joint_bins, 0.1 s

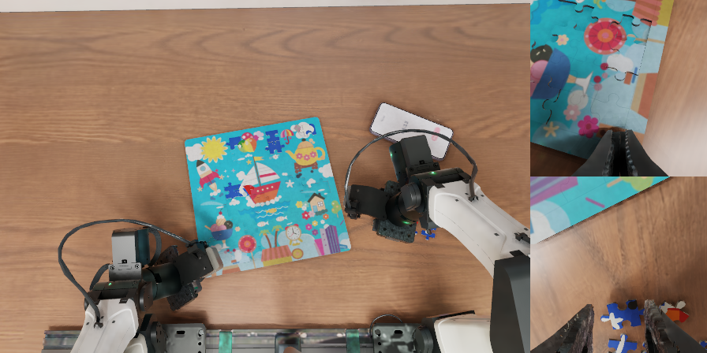R joints 11 89 40 -38 -8 -66, 230 -187 36, 4 13 -99, 97 -25 1, 34. L joints 2 55 4 -21 38 61, 138 157 20, 28 -60 -75, -90 -43 1, 0. Camera 27 30 890, 33 1 -95, 0 -100 -2

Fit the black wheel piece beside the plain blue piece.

125 130 128 129 126 118 95 128 128 128 128 128 128 0
